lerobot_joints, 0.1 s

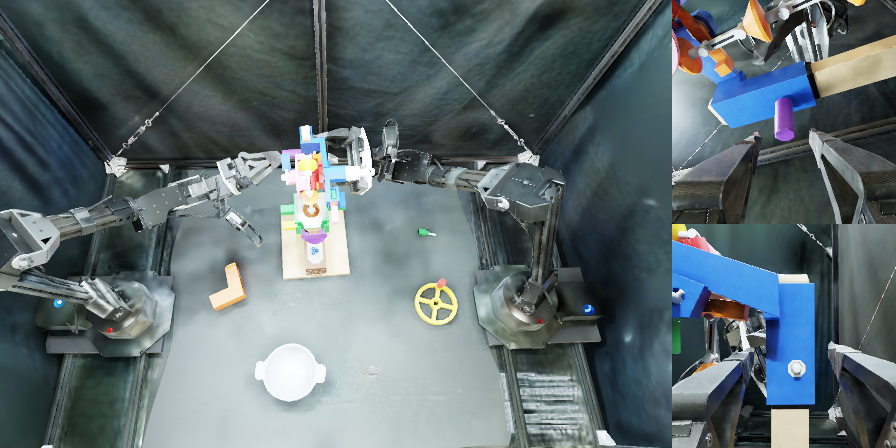R joints -45 24 17 140 85 -147, 259 8 313, -7 86 51, 100 7 2, 56. L joints 46 -10 47 -143 47 -99, 251 98 300, 32 -94 9, 34 3 -94, 37. Camera -251 -6 1043, 43 -2 -90, -2 -100 2
{"right_j1.pos": -45.1, "right_j2.pos": 23.7, "right_j3.pos": 17.4, "right_j4.pos": 139.7, "right_j5.pos": 84.6, "right_j6.pos": -146.8, "right_grip.pos": 93, "left_j1.pos": 45.7, "left_j2.pos": -10.3, "left_j3.pos": 46.9, "left_j4.pos": -143.0, "left_j5.pos": 47.4, "left_j6.pos": -99.4, "left_grip.pos": 61}

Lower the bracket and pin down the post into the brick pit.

{"right_j1.pos": -43.9, "right_j2.pos": 23.9, "right_j3.pos": 15.5, "right_j4.pos": 140.6, "right_j5.pos": 82.7, "right_j6.pos": -146.0, "right_grip.pos": 94, "left_j1.pos": 44.4, "left_j2.pos": -8.5, "left_j3.pos": 44.7, "left_j4.pos": -144.3, "left_j5.pos": 46.3, "left_j6.pos": -99.0, "left_grip.pos": 61}
